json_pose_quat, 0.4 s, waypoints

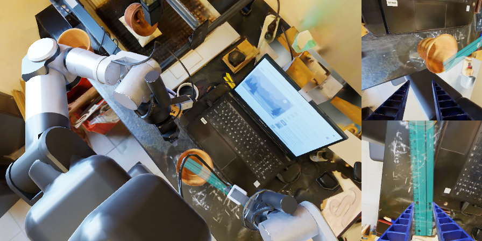R 239 -238 169, -6 10 -99, 99 16 -4, 35. L 219 84 190, -8 -48 -87, -15 -86 49, 43. Camera 185 14 981, 12 12 -99, 68 -73 0
{"right": {"position": [0.239, -0.238, 0.169], "rotation": [0.054, -0.648, -0.760, -0.017], "gripper": 0.035}, "left": {"position": [0.219, 0.084, 0.190], "rotation": [0.251, 0.964, -0.083, -0.022], "gripper": 0.043}}

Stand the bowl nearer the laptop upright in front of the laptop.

{"right": {"position": [0.227, -0.148, 0.155], "rotation": [0.045, -0.643, -0.764, -0.025], "gripper": 0.000}, "left": {"gripper": 0.044}}
